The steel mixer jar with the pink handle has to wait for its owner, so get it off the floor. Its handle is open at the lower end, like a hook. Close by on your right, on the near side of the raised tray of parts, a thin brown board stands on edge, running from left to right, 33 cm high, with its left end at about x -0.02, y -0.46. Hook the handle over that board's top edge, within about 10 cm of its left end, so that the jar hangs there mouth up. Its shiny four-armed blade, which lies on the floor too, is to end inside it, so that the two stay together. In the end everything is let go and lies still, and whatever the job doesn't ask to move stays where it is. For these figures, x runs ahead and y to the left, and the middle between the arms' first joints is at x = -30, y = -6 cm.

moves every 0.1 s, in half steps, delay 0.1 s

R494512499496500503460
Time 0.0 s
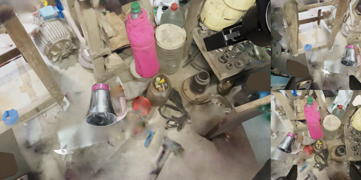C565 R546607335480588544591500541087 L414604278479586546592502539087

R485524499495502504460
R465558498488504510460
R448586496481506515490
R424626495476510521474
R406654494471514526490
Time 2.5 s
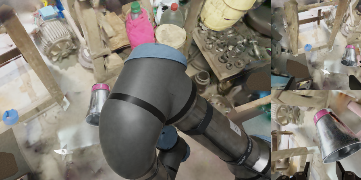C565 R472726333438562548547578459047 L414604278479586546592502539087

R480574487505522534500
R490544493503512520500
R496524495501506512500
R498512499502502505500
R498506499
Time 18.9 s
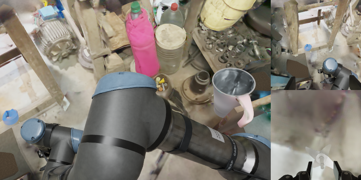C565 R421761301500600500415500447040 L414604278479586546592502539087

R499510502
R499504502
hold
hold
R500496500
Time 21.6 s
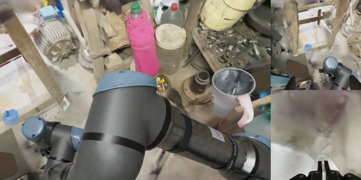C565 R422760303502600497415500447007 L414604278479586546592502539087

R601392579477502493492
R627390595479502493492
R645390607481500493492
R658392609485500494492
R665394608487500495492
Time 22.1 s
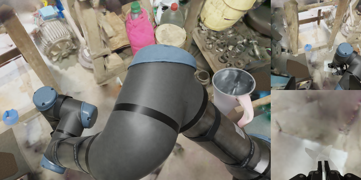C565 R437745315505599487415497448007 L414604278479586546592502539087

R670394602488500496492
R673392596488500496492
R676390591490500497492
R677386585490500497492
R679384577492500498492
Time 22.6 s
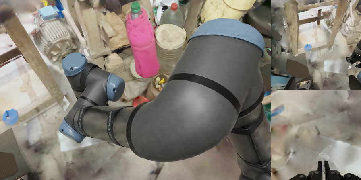C565 R462729331507598481415496448007 L414604278479586546592502539087

R679380568492500498492
R681378560493500496492
R682376553495500497492
R684374545
R686374540496498498492
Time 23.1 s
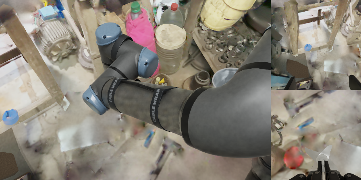C565 R489710341509597477415495448007 L414604278479586546592502539087

R687376534
R690376529496498498492
R692380525
R697384521496500498492
R700392518
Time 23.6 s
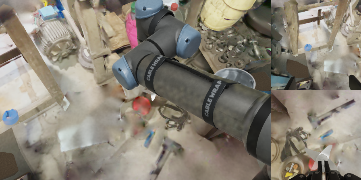C565 R517691347509596475415495447007 L414604278479586546592502539087

R703398517
R707408517496500498492
R709418518
R714436521
R715450523
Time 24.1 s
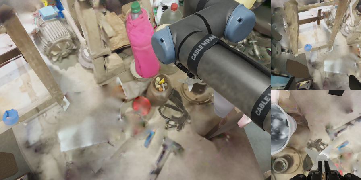C565 R548677350510596474415495448007 L414604278479586546592502539087

R701472525
R685488526
R645500523
R613506520
R574508514
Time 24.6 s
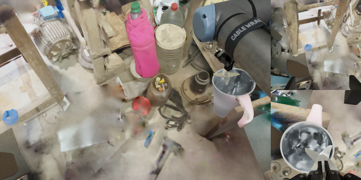C565 R577672354510596473415495448007 L414604278479586546592502539087

R543506509
R522504505
R510502503
R505500503
hold
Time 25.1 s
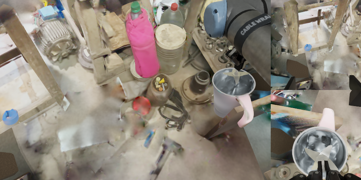C565 R584673355510596473415495448007 L414604278479586546592502539087

hold
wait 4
R502516496
R504530493
R506560488
R512586481
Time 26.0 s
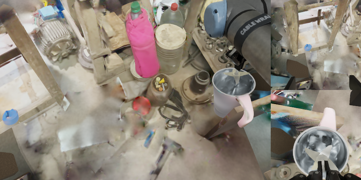C565 R584675355510596473415495448007 L414604278479586546592502539087

R514606473
R516620470
R515624467
R514624464
R512610468
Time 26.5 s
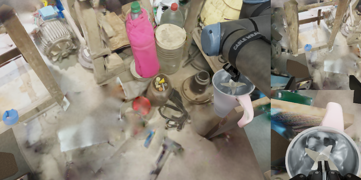C565 R586690351510596473415495448007 L414604278479586546592502539087

R510596472
R508578475
R508564480
R506544485
R503528490
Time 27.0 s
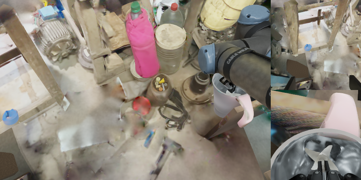C565 R588704348510596473415495448007 L414604278479586546592502539087

R503516495
R502508496
R501504498
hold
hold
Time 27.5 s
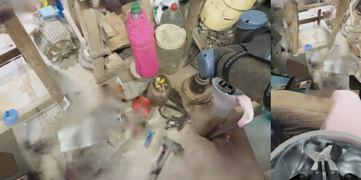C565 R588707347510596473415495448007 L414604278479586546592502539087

R500498500500500500514
R500496500500500500510
R500496500500500500510
R500496500500500500510
R497482505
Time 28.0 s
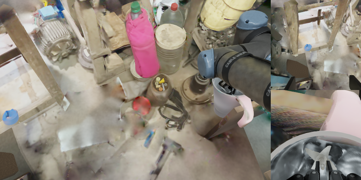C565 R588707346510596473415495448016 L414604278479586546592502539087

R497468510
R492434520
R490402528
R484364539
R481336546
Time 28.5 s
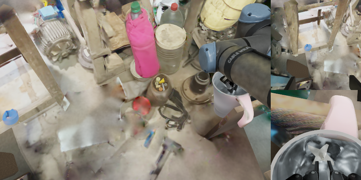C565 R588700348510596473415495448017 L414604278479586546592502539087

R481328546
R481330546
R483358536
R486386531
R490424520
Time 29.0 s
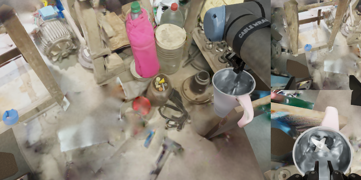C565 R585676355511596473415495448017 L414604278479586546592502539087

R492454512
R495476506
R496490503
R496496503
hold
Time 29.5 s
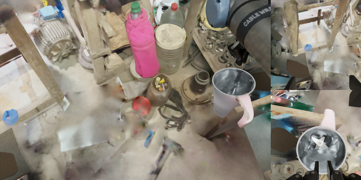C565 R584668357511596473415495448017 L414604278479586546592502539087

hold
hold
R500502500499500502540
R500502500499500502540
R500502500500500500540
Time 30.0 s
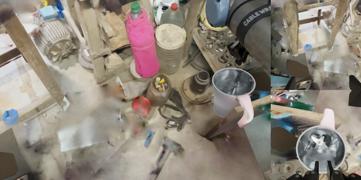C565 R584668357510596473415495448017 L414604278479586546592502539087

R503502499500500500540
R503500499500500500540
R503500499500500500540
R503500499500500500530
R501500498500500500530
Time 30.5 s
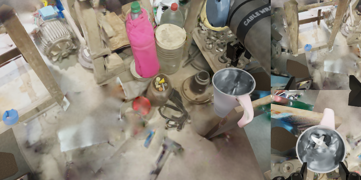C565 R584668357510596473415494448063 L414604278479586546592502539087

R500500500500500500519
hold
hold
hold
hold
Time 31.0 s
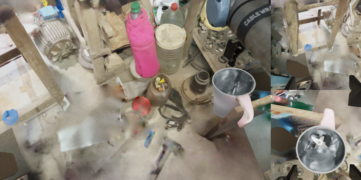C565 R584668357510596473415494448087 L414604278479586546592502539087

hold
hold
hold
hold
hold
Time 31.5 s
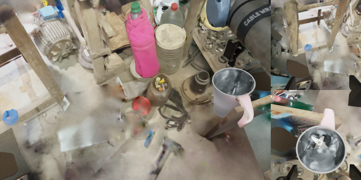C565 R584668357510596473415494448087 L414604278479586546592502539087

hold
hold
hold
hold
hold
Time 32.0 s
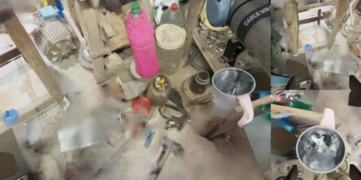C565 R584668357510596473415494448087 L414604278479586546592502539087

done
